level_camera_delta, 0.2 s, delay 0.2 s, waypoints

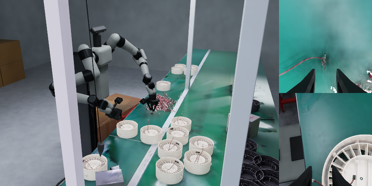R -138 747 1561, 35 71 61, 86 1 -51, 24. L 100 807 1833, 1 100 1, -58 0 81, 25. Camera 845, 0 34 94, 100 0 0

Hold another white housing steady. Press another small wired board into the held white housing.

R505525505501513500501 L500522498499501500501
